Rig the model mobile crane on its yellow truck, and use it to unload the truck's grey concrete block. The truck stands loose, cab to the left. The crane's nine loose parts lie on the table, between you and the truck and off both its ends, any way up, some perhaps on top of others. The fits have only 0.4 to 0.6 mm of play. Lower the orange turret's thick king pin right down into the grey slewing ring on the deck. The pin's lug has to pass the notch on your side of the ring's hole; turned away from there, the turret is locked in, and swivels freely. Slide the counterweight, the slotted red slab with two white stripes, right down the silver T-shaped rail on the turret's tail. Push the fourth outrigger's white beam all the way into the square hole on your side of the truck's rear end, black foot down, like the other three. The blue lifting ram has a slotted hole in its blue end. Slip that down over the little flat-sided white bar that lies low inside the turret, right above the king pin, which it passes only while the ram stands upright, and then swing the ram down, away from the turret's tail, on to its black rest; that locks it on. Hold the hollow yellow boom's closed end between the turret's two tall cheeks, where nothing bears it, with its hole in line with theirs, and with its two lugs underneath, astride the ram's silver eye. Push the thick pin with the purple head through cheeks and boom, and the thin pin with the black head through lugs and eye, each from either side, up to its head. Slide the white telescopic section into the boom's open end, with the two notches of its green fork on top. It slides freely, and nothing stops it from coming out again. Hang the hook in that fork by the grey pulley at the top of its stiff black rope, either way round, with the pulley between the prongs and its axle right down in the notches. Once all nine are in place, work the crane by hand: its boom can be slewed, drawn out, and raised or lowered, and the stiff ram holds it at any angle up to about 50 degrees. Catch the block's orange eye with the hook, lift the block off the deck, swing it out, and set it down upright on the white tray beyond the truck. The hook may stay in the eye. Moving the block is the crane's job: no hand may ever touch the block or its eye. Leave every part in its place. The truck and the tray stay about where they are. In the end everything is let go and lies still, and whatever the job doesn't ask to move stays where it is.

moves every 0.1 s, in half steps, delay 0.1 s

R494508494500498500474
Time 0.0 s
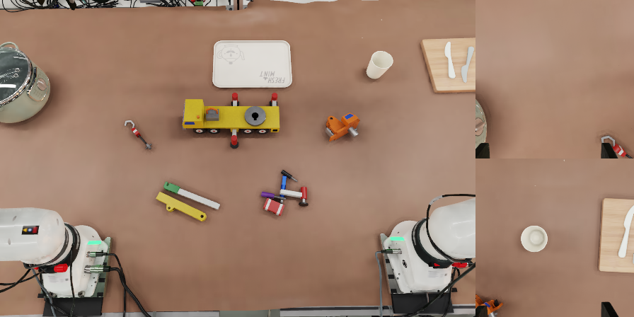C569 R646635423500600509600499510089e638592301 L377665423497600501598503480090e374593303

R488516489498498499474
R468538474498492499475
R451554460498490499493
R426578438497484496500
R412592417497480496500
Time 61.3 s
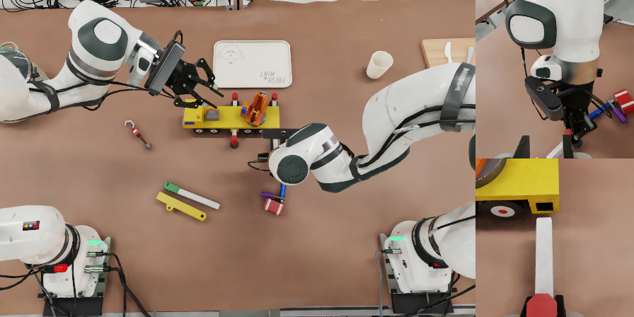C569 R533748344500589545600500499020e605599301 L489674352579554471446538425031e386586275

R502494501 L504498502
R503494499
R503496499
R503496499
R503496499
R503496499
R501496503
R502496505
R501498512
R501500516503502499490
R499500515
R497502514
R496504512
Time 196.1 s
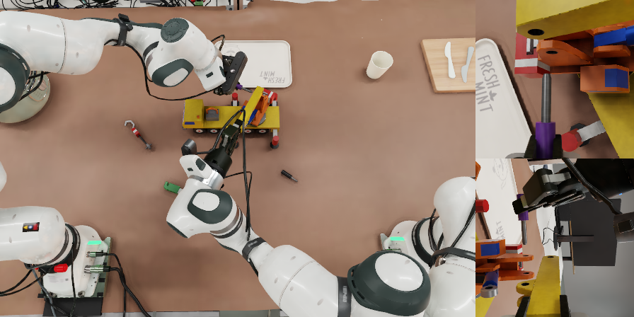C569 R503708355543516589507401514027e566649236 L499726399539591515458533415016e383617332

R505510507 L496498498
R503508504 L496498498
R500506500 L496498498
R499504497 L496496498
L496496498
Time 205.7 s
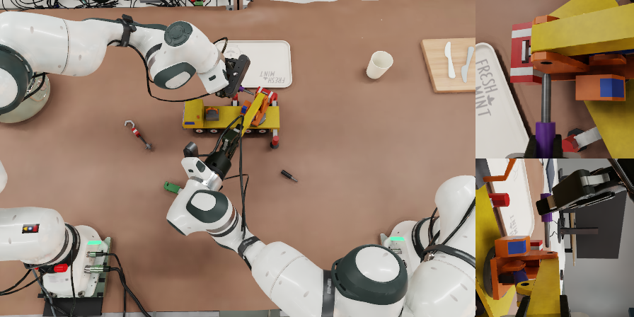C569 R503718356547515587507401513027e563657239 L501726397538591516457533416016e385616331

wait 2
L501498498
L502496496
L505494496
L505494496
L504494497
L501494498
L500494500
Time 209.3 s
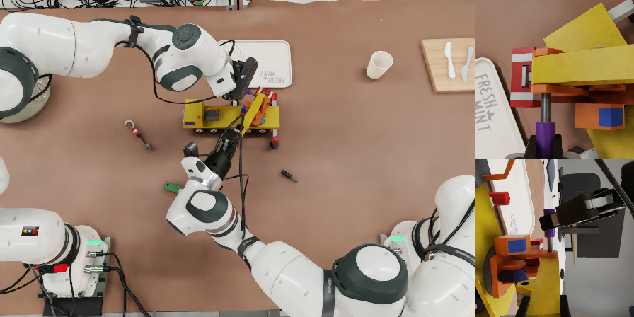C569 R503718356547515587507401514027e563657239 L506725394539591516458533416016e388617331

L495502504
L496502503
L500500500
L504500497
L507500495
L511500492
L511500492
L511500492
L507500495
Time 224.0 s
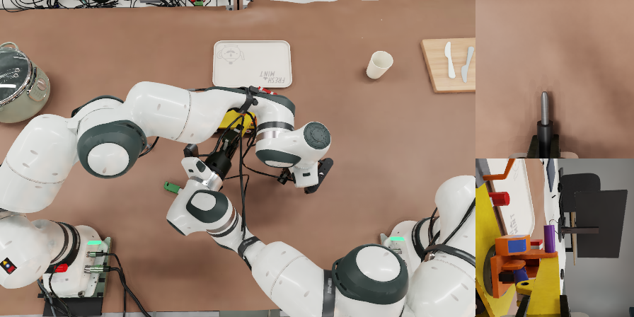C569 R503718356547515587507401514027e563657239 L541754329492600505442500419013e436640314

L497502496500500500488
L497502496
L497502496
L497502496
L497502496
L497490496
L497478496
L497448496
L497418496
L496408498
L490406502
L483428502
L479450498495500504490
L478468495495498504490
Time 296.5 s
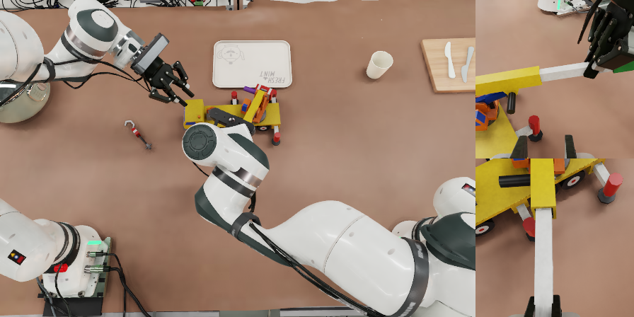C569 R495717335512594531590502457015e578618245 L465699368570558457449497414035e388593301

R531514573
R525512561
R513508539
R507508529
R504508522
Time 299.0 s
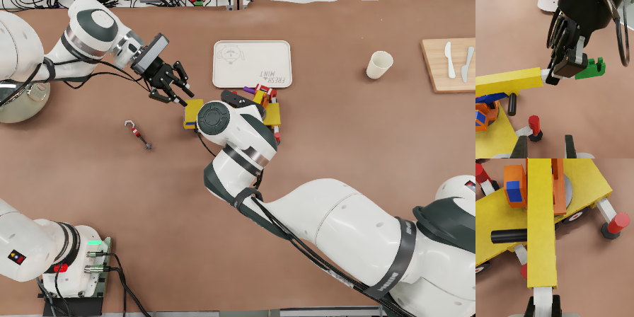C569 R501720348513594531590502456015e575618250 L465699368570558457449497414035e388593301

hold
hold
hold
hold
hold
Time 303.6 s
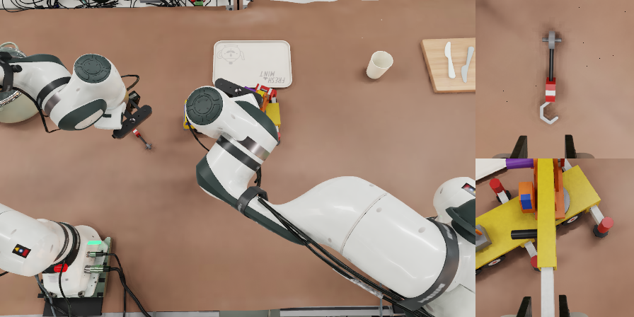C569 R499701344513594531590502456025e581612249 L410719366482596519429500429035e375585269

L503504504
L503504504
L503504504
L504504502
L504504502
L503504504
L503504504
L504514502504500505500
L504524500511500510500
L510554494525502525500
L514582487538504536500
L520604479546504542500
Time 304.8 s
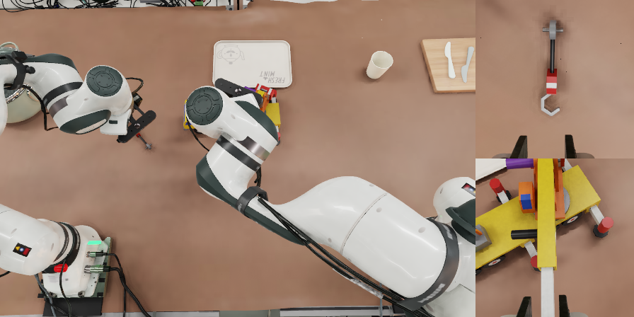C569 R499701344513594531590502456025e581612249 L410722366470590531429501430035e379586273

L526616477548504546500e587534643
L522600484540504539500e583538639
L522580496532502533500e576542626
L522552505517502518500
L512526511508500511500
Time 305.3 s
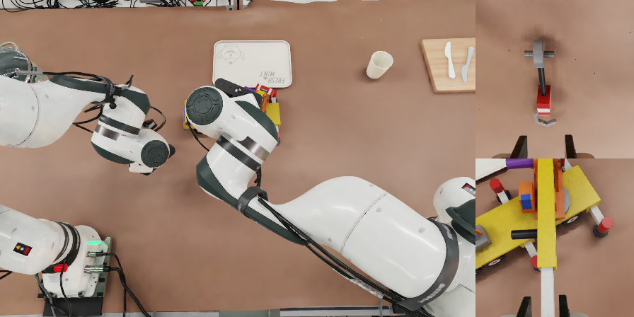C569 R499701344513594531590502456025e581612249 L413738361454572552426502432035e389589288

L501506516502498505500
L493492514
L490488511
L488490505
L489492503
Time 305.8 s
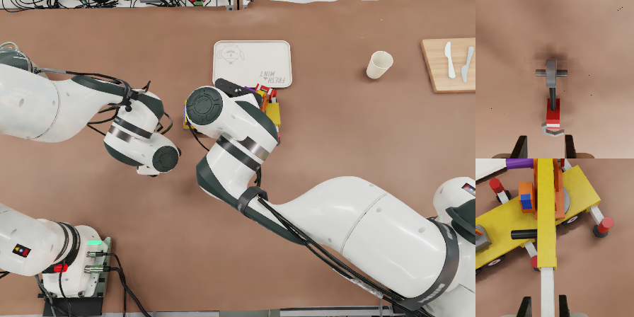C569 R499701344513594531590502456025e581612249 L414740363453570553427502432035e392591294

L493494501
L497494501
L498494499
L501496498
L501496498
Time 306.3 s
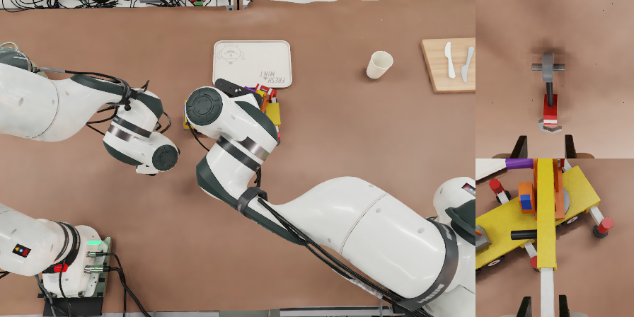C569 R499701344513594531590502456025e581612249 L413740363452570553427501432035e392591294

L502496496
L501496498
L499498497
L497498496
L497500496
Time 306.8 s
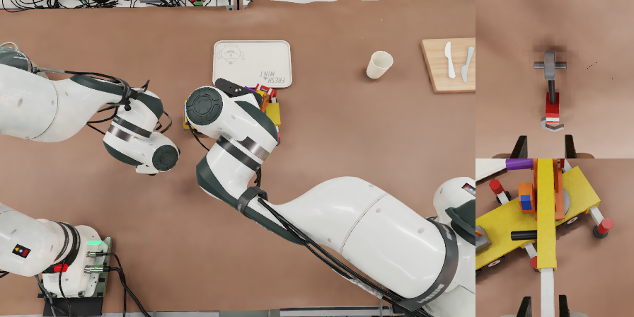C569 R499701344513594531590502456025e581612249 L414739364452570553426501432035e392591294

L498502495
L498502495
L495510497
L492516502
L484536509
L477556517
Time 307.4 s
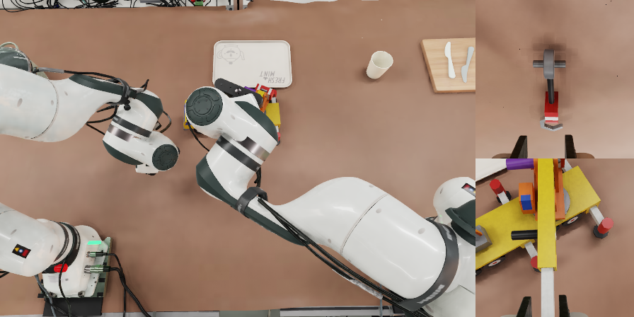C569 R499701344513594531590502456025e581612249 L413739364451570552427501431035e392592295

L475568525
L478574529
L486572531
L491566534
L498556530501502494500
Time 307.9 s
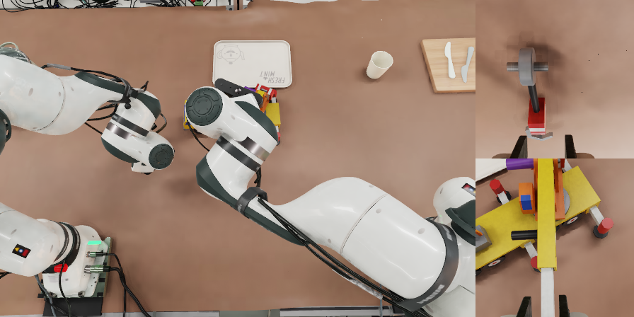C569 R499701344513594531590502456025e581612249 L406746367449569552427498432035e393594300

L500550525501502494500
L506540519502502492500
L509534514502502492500
L511530513502502492500
L511530510502502492500
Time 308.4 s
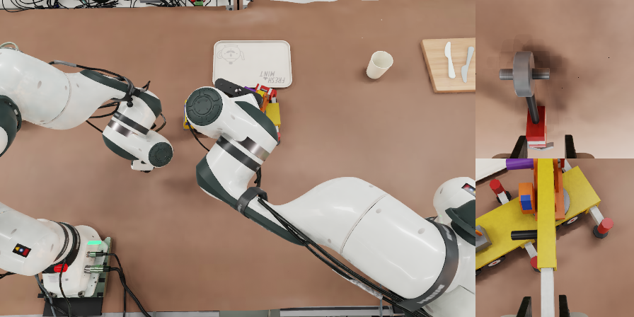C569 R499701344513594531590502456025e581612249 L405748369449569552427498432035e394596304

L511530510502502492500
L511530510502502492500
L509528509501500494500
L506522506
L507512504
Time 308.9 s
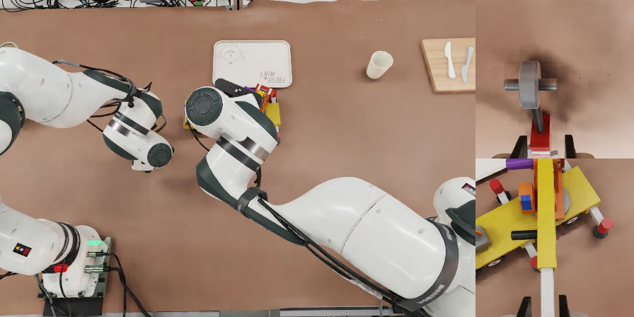C569 R499701344513594531590502456025e581612249 L406751370451570552427500432035e394598306

L506504501
L506496501
L503492499
L501490498
L498492499
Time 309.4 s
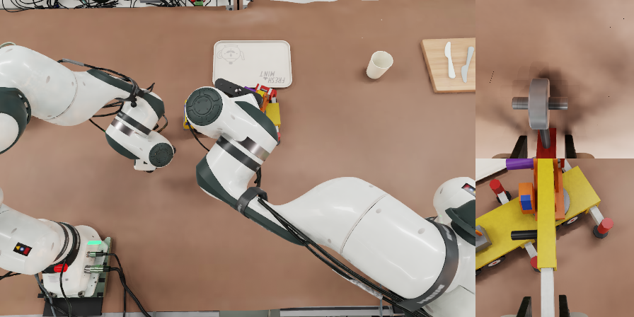C569 R499701344513594531590502456025e581612249 L407753370452570552427501432035e395599309

L496492500
L496492500
L496492500
L496492500
L496492498
L496492498
L496492498
L496494495
L496496495
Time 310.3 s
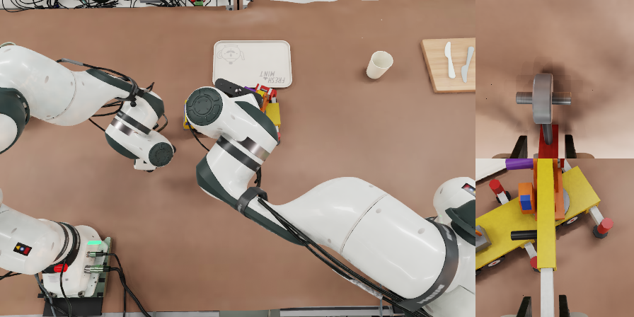C569 R499701344513594531590502456025e581612249 L407752371452570553427501432035e395599308

L497498496
hold
hold
hold
hold
L500502500500500500466
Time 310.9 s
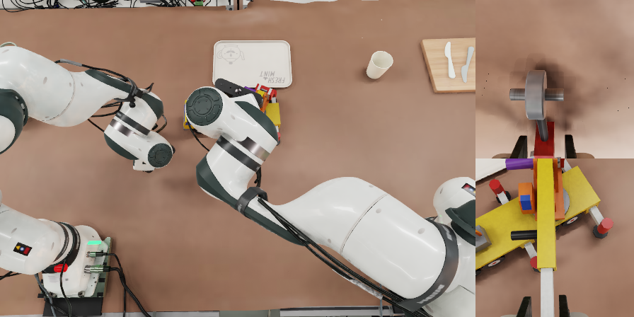C569 R499701344513594531590502456025e581612249 L406752370452570553427501432035e395598307

L500502500500500500466
L500502500500500500467
L500502500500500500483
L500502500500500500486
L500502500500500500486
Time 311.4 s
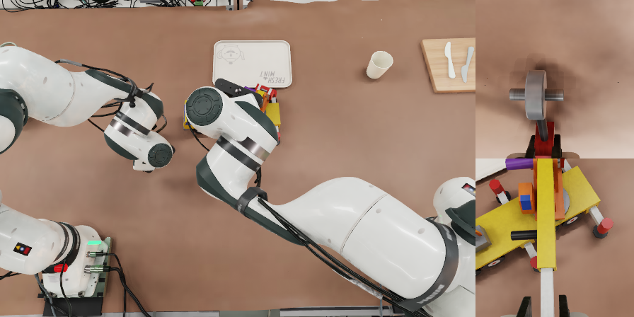C569 R499701344513594531590502456025e581612249 L406752370452570553427501432015e394597306

L500502500500500500486
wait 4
L500490500
L500476500
L500446500
L500418500
L500412496
L498418492
L497444489
L496470486494498499490
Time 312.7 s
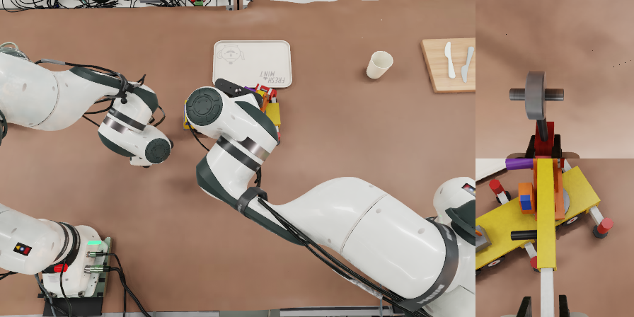C569 R499701344513594531590502456025e581612249 L407739372452568556426503433015e391593299

L497490485492498498490
L499500486489498499490
L502502488489498499490
L503500490492496498490
L503498495495498497490
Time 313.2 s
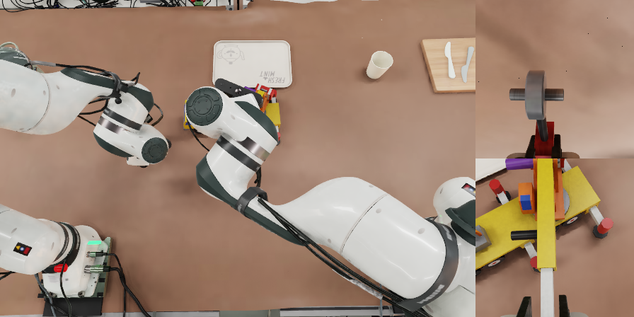C569 R499701344513594531590502456025e581612249 L406739370452569554426501433015e390591295

L503496499
L502496501
hold
hold
hold
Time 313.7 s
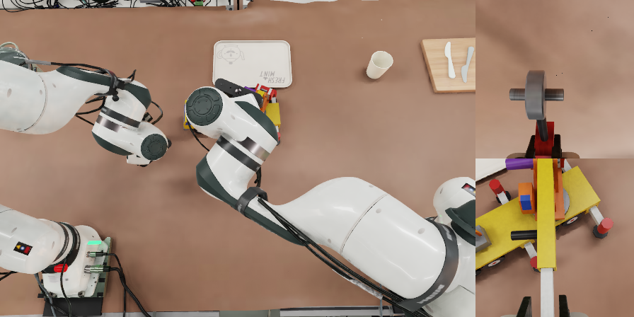C569 R499701344513594531590502456025e581612248 L407738370452570553426501432015e389591294

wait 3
R510500503 L508500493503496495490
R519498508498502504500 L516498486506492489490
R543496518494504506500 L543494471515480472490
R563492526491506509500 L565488458523472456490
R593490538485510512500 L594482439531460437490
R614488540478512516500 L610474425538450425490
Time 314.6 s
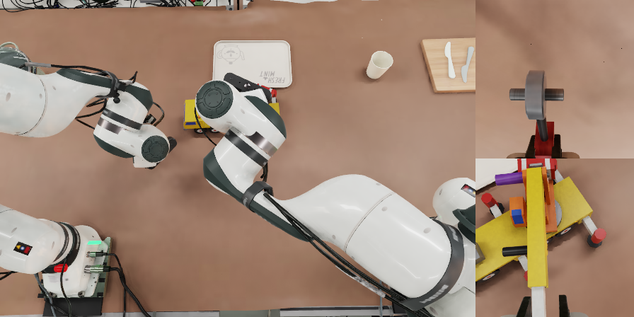C569 R507699350514594531587503452025e584610249 L415738365460575553437519425015e389590291

R631488540472514519500 L619470416538444416490
R636490538469514520500 L623468413535440412490
R636494534466514521500 L624468412529438411490
R630496533466514521500 L622470415525436409490
R623496533468514522500 L624470416521434409490
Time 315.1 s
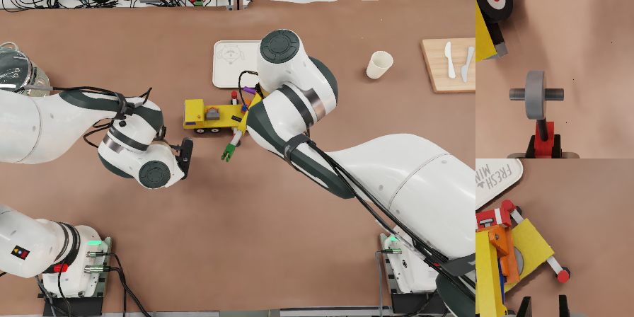C569 R536695362510598518580503440025e594600254 L439734349483580557490557418015e389587280

R617496535469514520500 L625472417517434407490
R599498527473510517500 L628474416511436406490
R581498522474508515500 L632474418508436404490
R550500513480504512500 L636472423504440403490
R526500507484502509500 L643470426500440401490
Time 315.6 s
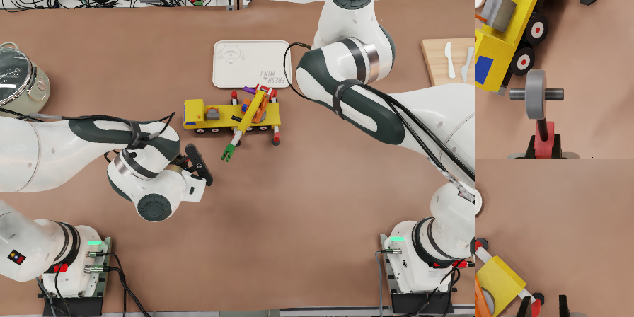C569 R559693371503600505573501432025e603594261 L462731331505580560556547432015e390587274

R504500500489500508500 L645472427495444402490
R493500496493498505500 L645474427492446403490
R488500496494496503500 L628488464491458423490
R487502495494496503500 L613502501491470445490
R488500496494496503500 L586516530492482468490
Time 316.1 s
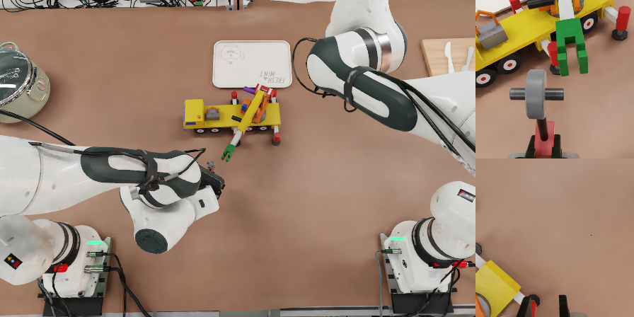C569 R561693371502600502572501430025e605593263 L482724320527572564589506455015e392587272

R488500498495496504500 L565526544493490483490
R488500498495496504500 L546530538496494491490
R487500500495496504500 L533526527497498494490
R488498501 L528520515499498493490
R492496502 L528514510499500493490
